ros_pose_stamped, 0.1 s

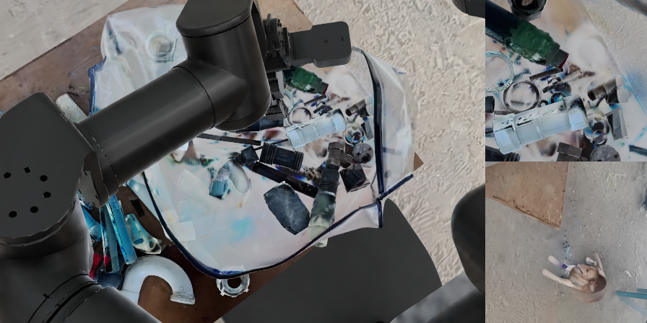R 366 -326 241, 78 24 -58, 28 -96 -2, 105. L 374 -19 103, -11 -22 -97, -89 46 0, 35. Camera 164 182 970, 17 -11 -98, -54 -84 0
right_pose: {position: {x: 0.3658, y: -0.3257, z: 0.2411}, orientation: {x: -0.881, y: -0.121, z: -0.452, w: 0.075}}
right_gripper: {position: 0.1052}
left_pose: {position: {x: 0.3737, y: -0.0190, z: 0.1035}, orientation: {x: 0.516, y: -0.848, z: 0.065, w: 0.107}}
left_gripper: {position: 0.0348}

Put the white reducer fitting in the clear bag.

left_pose: {position: {x: 0.3750, y: -0.0304, z: 0.0868}, orientation: {x: 0.514, y: -0.849, z: 0.062, w: 0.103}}
left_gripper: {position: 0.0200}
